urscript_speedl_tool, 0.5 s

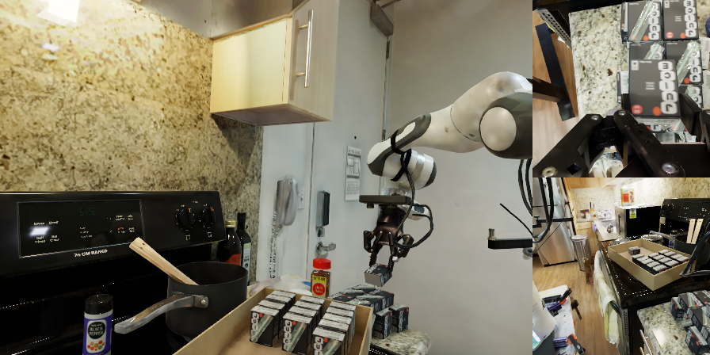R 327 225 886, -30 88 -38, -69 7 72, 48. Camera 325, 0 0 100, 100 -5 0

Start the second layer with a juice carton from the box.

speedl(in_tool([-0.026, 0.004, 0.032, 0.00, 0.00, 0.00]), a=5)
rq_move(150)
